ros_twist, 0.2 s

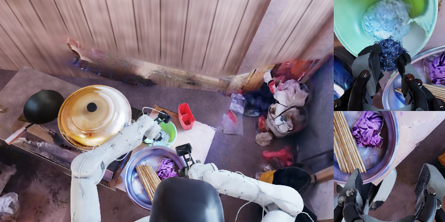R 359 -63 232, 34 16 -93, 43 -90 0, 89. L 552 114 121, 24 -12 -96, -59 -81 -4, 23. Camera 65 33 1341, 47 3 -88, 11 -99 2

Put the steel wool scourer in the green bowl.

right_twist: {linear: {x: 0.000, y: 0.000, z: 0.000}, angular: {x: 0.00, y: 0.00, z: 0.00}}
right_gripper: {position: 0.090}
left_twist: {linear: {x: 0.090, y: -0.025, z: -0.093}, angular: {x: -0.16, y: -0.10, z: 0.38}}
left_gripper: {position: 0.000}
